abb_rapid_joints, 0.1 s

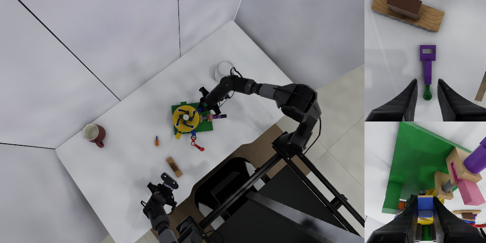R joints 18 116 -74 39 45 87, 374 -92 88, 8 50 -86, -99 13 -1, 18. L joints 2 85 -26 -16 33 93, 193 281 51, 4 -15 -99, -97 -25 0, 27. Camera 240 140 1022, 15 -12 -98, -63 -78 0
T_ROB_R: MoveAbsJ [18.4,116.1,-74.2,38.9,45.5,87.5], vmax, fine, tool0;
T_ROB_R: g_MoveTo 18.0;
T_ROB_L: MoveAbsJ [2.4,85.4,-26.2,-16.4,32.7,92.6], vmax, fine, tool0;
T_ROB_L: g_MoveTo 26.7;

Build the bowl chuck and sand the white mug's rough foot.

T_ROB_R: g_MoveTo 7.5;
T_ROB_L: MoveAbsJ [1.1,90.0,-25.0,-18.9,27.8,94.7], vmax, fine, tool0;
T_ROB_L: g_MoveTo 25.6;
